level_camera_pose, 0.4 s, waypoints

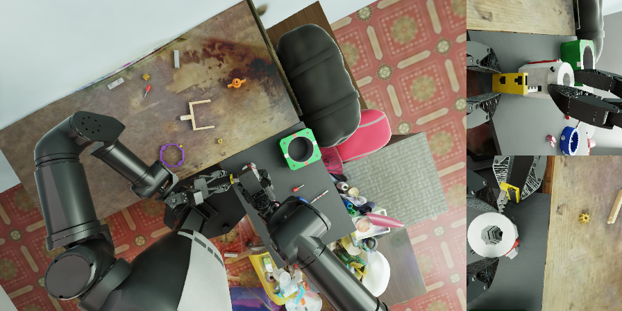R 68 738 -160, -13 96 23, 85 -1 52, 63. L -15 802 -182, 85 50 17, 20 -1 -98, 28. Camera 819, 0 99 -11, 100 0 0
R517684210487596523585499552063 L496700204585550517520499402028

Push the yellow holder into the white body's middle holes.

R517686210487597523585499552022 L497700205585550517520499402000
